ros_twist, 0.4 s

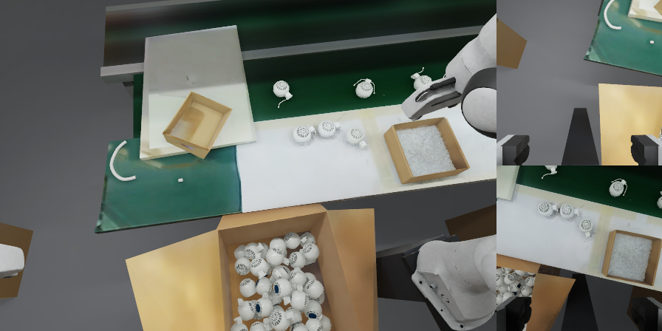R 338 -474 436, 2 0 -100, -1 -100 0, 78. L 325 470 438, 0 1 -100, -2 -100 -1, 78. Camera 152 35 1006, 34 -13 -93, -36 -93 0

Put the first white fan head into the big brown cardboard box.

right_twist: {linear: {x: 0.208, y: 0.030, z: -0.004}, angular: {x: 0.01, y: -0.10, z: 0.12}}
right_gripper: {position: 0.078}
left_twist: {linear: {x: 0.000, y: 0.000, z: 0.000}, angular: {x: 0.00, y: 0.00, z: 0.00}}
left_gripper: {position: 0.078}
